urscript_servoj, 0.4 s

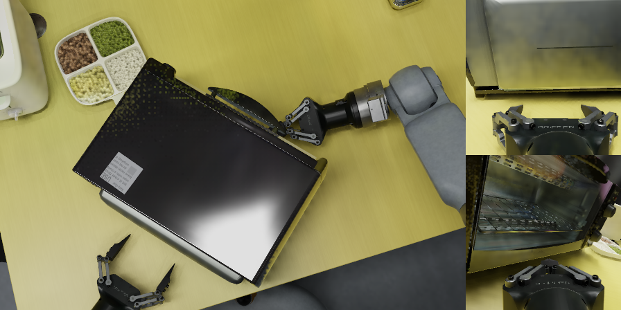R joints -27 64 -30 50 30 42 -76, 433 -1 37, -24 93 -27, 89 32 33, 0. L joints 132 -73 -37 -108 -10 -28 23, 206 189 17, 83 -47 -30, -49 -87 0, 99. Camera 148 35 1146, 21 1 -98, 6 -100 0
servoj([-0.4628, 1.1164, -0.5177, 0.8709, 0.5160, 0.7378, -1.3199]) # right
rq_move(255) # right
servoj([2.3051, -1.2720, -0.6487, -1.8850, -0.1677, -0.4931, 0.3929]) # left
rq_move(7) # left

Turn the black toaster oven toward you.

servoj([-0.4559, 1.1374, -0.5298, 0.8360, 0.4958, 0.7360, -1.3178]) # right
servoj([2.3016, -1.2557, -0.5999, -1.8860, -0.1459, -0.5009, 0.3271]) # left
rq_move(6) # left
